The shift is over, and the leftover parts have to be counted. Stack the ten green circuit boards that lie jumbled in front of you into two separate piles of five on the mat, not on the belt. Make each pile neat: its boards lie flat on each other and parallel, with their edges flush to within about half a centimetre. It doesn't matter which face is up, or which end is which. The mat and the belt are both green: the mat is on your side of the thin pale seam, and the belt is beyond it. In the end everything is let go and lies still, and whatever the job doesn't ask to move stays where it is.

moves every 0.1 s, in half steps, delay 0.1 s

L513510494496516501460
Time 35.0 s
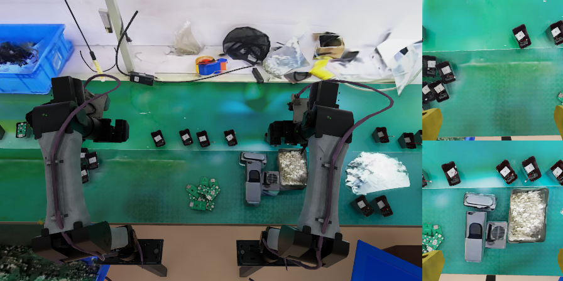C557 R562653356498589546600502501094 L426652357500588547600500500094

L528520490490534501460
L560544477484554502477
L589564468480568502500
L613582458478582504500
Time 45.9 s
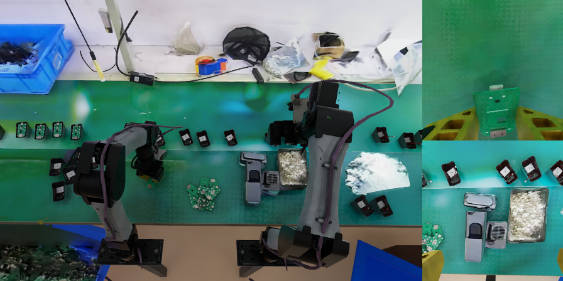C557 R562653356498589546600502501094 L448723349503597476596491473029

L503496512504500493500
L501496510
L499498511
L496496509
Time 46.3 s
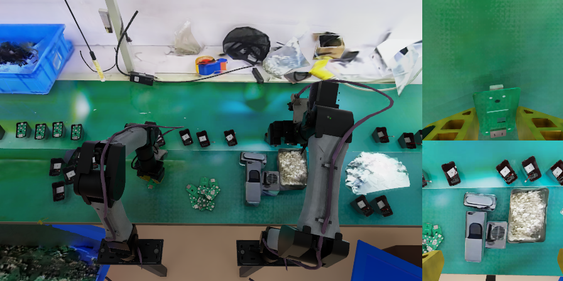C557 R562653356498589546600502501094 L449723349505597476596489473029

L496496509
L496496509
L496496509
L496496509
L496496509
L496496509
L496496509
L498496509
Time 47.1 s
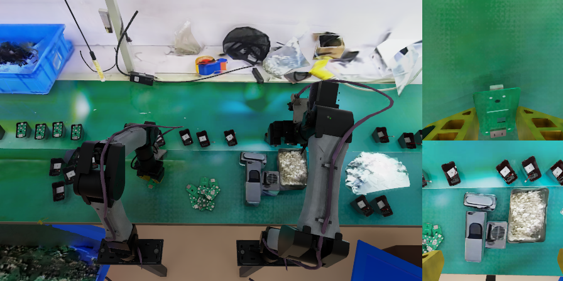C557 R562653356498589546600502501094 L449723350505597476596488473029

L500496506
L500496506
L500496506
L500496506
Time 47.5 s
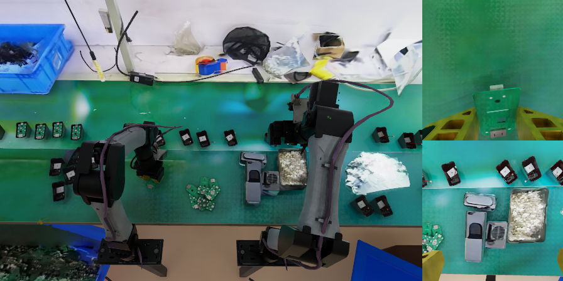C557 R562653356498589546600502501094 L448723350506597477595488473029

L500496506
L502496506
L502496506
L502496506
L500496506
L502496506
L502496506
L502496506
L498502507
L495508505
L495508505
L495514504
L496518499
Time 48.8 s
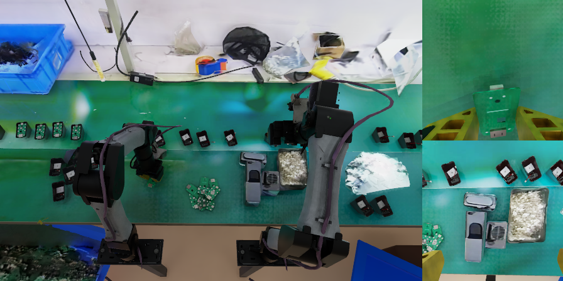C557 R562653356498589546600502501094 L448723351506598479595488473029

L495520497
L494522493
L495526491
L495526489494500502500
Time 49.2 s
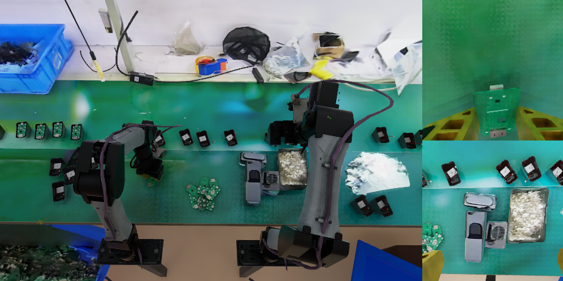C557 R562653356498589546600502501094 L448724353506598480595488473029

L496528487494500502500
L496528487494500502500
L496526485
L496526487
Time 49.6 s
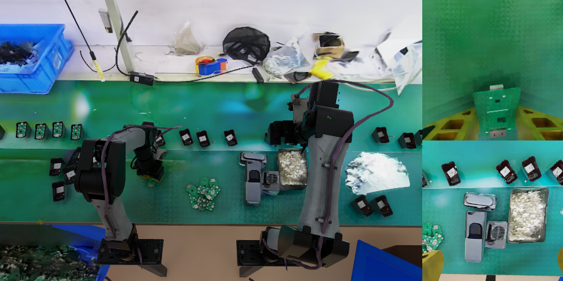C557 R562653356498589546600502501094 L448727353506598480595488473029

L494528487
L494526487
L500500500500500500500
hold
L500500500
hold
L500500500500500500523
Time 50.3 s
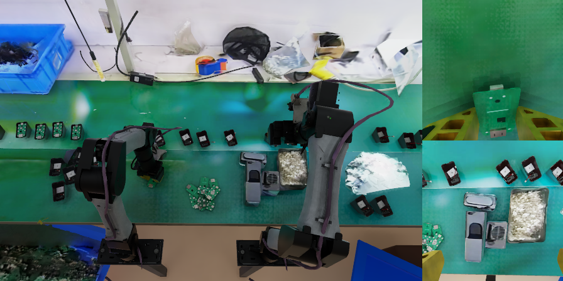C557 R562653356498589546600502501094 L448728353507598480595488473029

L500500500500500500523
L498500501501500502515
L494502500
L494502500
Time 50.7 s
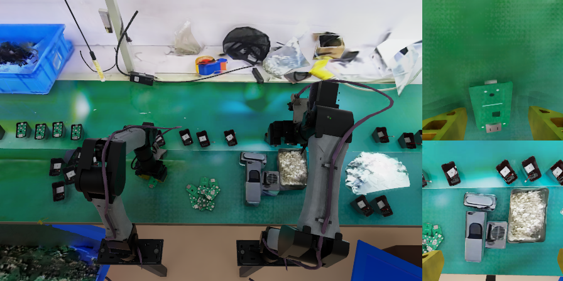C557 R562653356498589546600502501094 L449727353509597480595486473052

L494502500
L494486500
L494468500
L517436495502506506500
L542408488504510507500
L587414475507518510500
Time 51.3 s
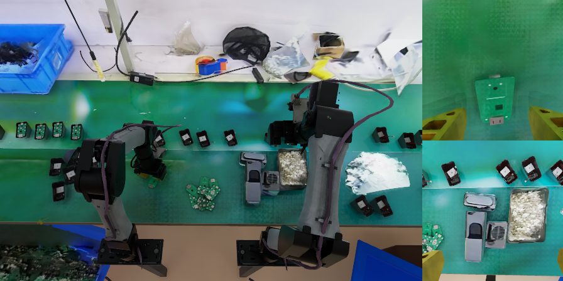C557 R562653356498589546600502501094 L450722354506598482595489471052

L617436458504520513500
L629464449503520518500
L628478451504518520500
L621480459508516521500
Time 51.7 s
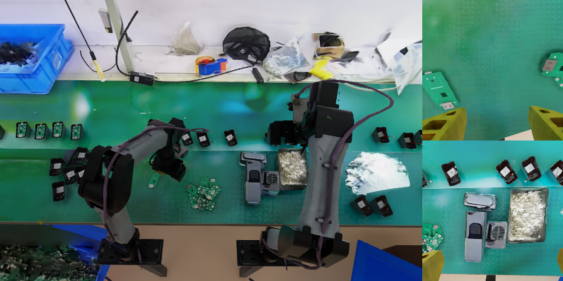C557 R562653356498589546600502501094 L469714349499599486589494455052

L619484466510514522500
L613494468511512524500
L610500469513512523500
L598512480513508517500
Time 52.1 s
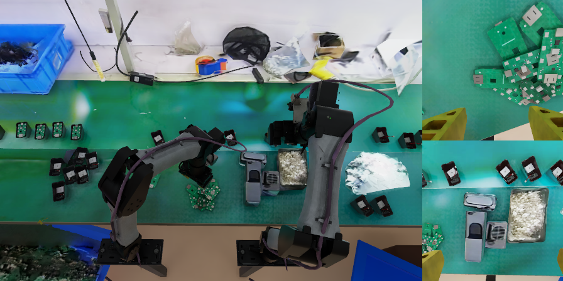C557 R562653356498589546600502501094 L492711344490599494582504442052

L588520489513504511500
L566520492507498504500
L553518489502494499500
L514520490497492503500
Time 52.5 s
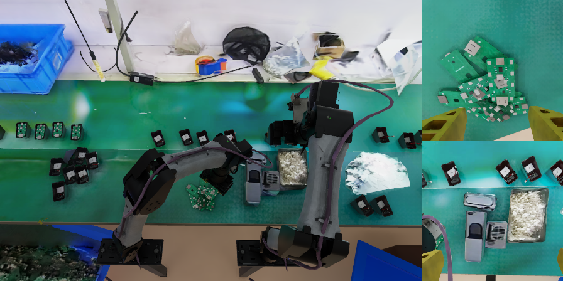C557 R562653356498589546600502501094 L507714341487599499578510438052

L483526490494490508500
L478524490494492508500
L482522487494494508500
L490516493495494505500
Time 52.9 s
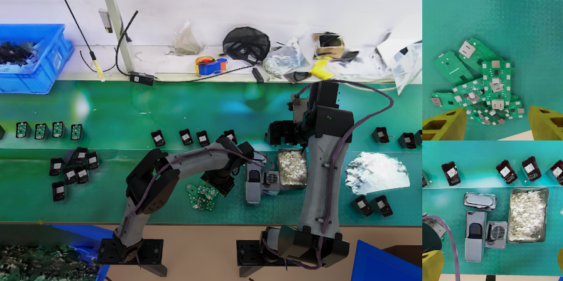C557 R562653356498589546600502501094 L507716340485599498579510440052

L492512494495496504500
L492512494495496504500
L492512494495496504500
L492512494497496503500
L492512494497496505500
L492514494497496505500
L492512494497498505500
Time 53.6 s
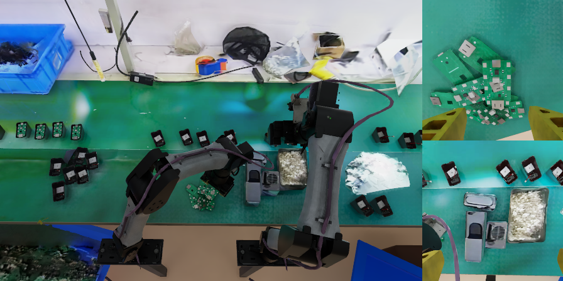C557 R562653356498589546600502501094 L507716340486599498580510441052

L492512494497498505500
L490512494495498505500
L492512494497498505500
L492512494497498505500
L490512494495498505500
L492512494497498505500
L492512494497498505500
L492512494497498505500
L490512494495498505500
L490512494495498505500
L492512494497498503500
L492510494
L492510494
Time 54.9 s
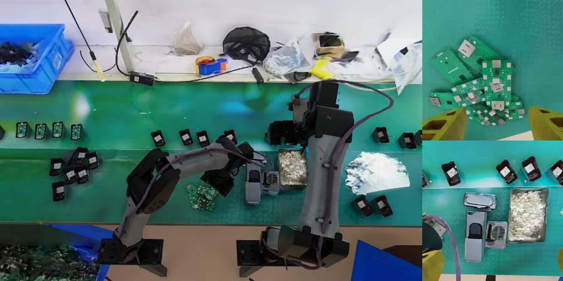C557 R562653356498589546600502501094 L507716340485599497580510441052

L492508494
L495508495
L495506497
L498504499
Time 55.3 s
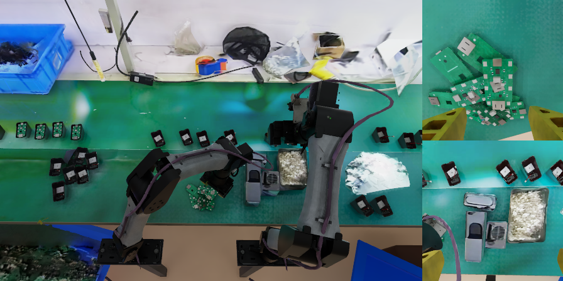C557 R562653356498589546600502501094 L506717340485599497580511441052

L497504497
L496512499496498499500
L496520499495498497500
L496530501495498497500
L498536501495498497500
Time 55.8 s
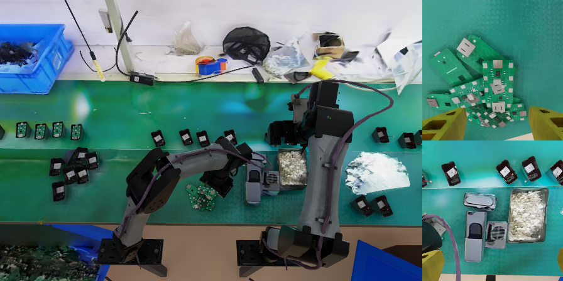C557 R562653356498589546600502501094 L506719340485599496581509442052

L502536499
L501534498
L499530498
L500524500
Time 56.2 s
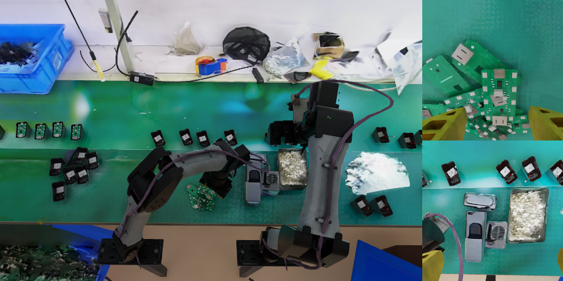C557 R562653356498589546600502501094 L506722340486599495581509442052

L500522500498502499491
L499520498498502501491
L497518497496502501495
L497516497
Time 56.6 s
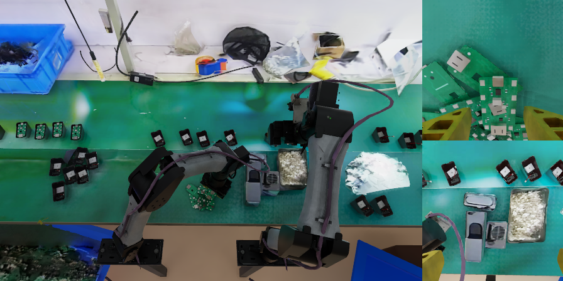C557 R562653356498589546600502501094 L506724340487599496581508442043

L497514497
L495512497
L495510497
L495510495
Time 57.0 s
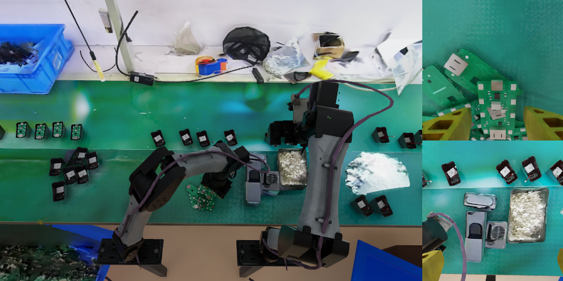C557 R562653356498589546600502501094 L506725340487599495581508442043

L495510495
L495510495
L495510495
L495510495
L495510495
L495508497
L498504499
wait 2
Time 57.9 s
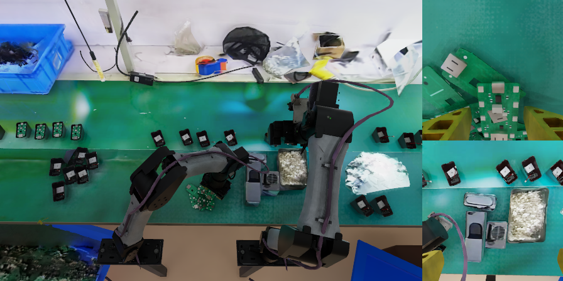C557 R562653356498589546600502501094 L506726340486599494581508442043

hold
L499500498500500500480
L500500500500500500480
L500500500500500500490
L500498500500500500495
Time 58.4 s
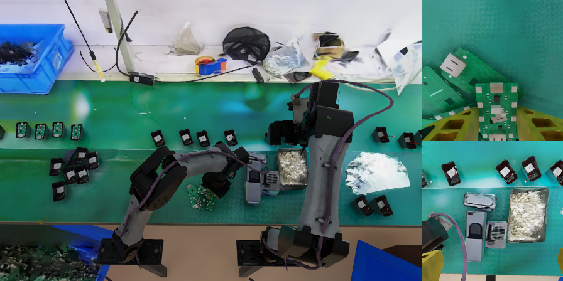C557 R562653356498589546600502501094 L506726340486599494581508441029

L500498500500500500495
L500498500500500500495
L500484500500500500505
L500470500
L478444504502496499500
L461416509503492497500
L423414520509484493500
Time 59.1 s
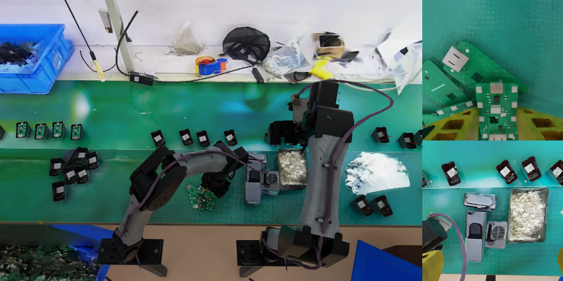C557 R562653356498589546600502501094 L503724340485599492582508443029

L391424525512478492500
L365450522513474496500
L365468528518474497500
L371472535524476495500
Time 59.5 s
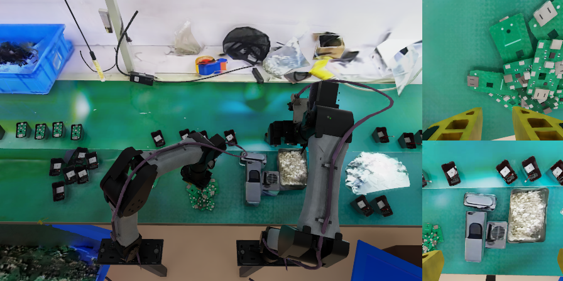C557 R562653356498589546600502501094 L486716343489599493589507455024

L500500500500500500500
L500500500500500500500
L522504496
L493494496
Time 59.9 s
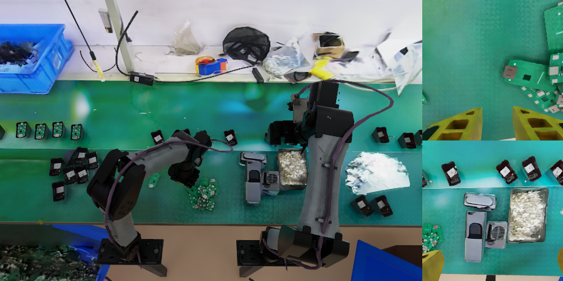C557 R562653356498589546600502501094 L478717343488599493591508459024

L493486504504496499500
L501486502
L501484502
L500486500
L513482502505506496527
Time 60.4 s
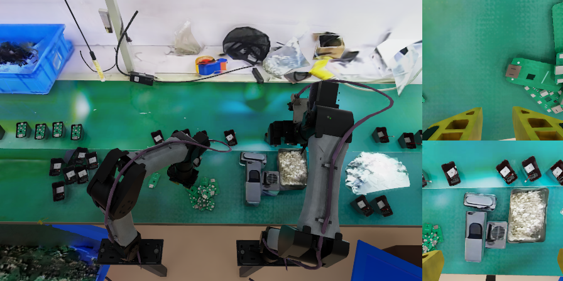C557 R562653356498589546600502501094 L477717343488599492591508460024

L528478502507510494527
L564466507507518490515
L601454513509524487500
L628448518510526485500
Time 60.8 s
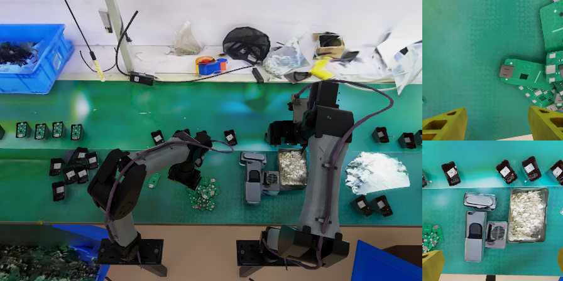C557 R562653356498589546600502501094 L484715344491599496589506455051

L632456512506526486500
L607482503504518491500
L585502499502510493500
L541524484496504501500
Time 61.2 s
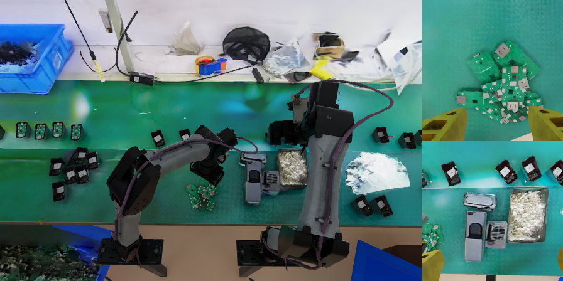C557 R562653356498589546600502501094 L502712346496600499583503444051

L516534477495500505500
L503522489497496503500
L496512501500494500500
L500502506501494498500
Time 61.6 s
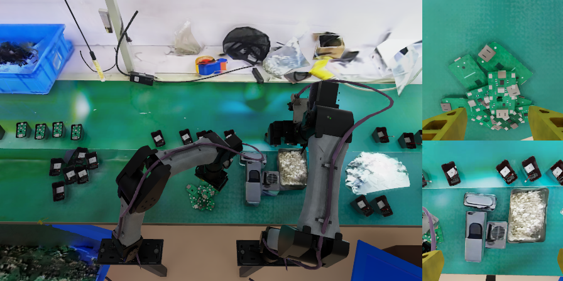C557 R562653356498589546600502501094 L503716344493600496582503443051

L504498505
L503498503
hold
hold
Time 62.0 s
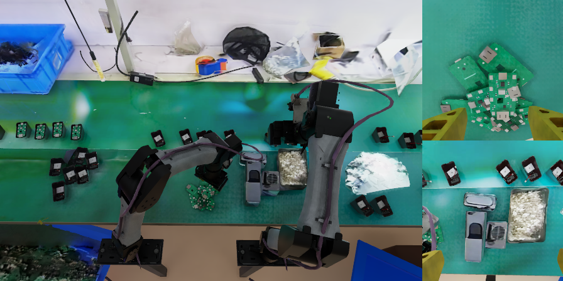C557 R562653356498589546600502501094 L503716344494600496582503444051

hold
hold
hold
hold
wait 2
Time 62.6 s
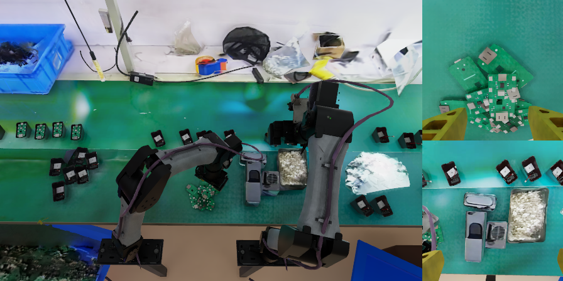C557 R562653356498589546600502501094 L503717345494600497583503445051

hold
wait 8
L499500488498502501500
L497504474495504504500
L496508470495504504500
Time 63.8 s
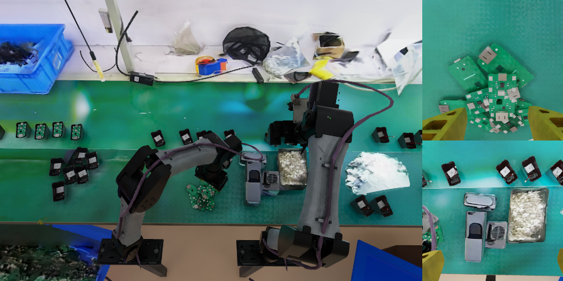C557 R562653356498589546600502501094 L503717344494600496583503445051

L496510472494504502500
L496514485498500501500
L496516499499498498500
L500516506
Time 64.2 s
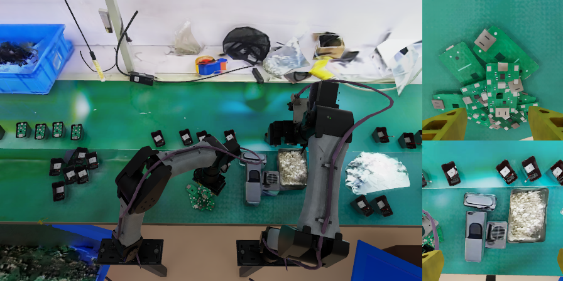C557 R562653356498589546600502501094 L501719341492599493583503444051

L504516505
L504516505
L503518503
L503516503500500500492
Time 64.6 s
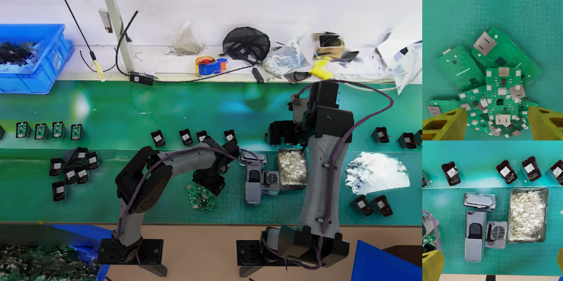C557 R562653356498589546600502501094 L501721341493600494583502445051

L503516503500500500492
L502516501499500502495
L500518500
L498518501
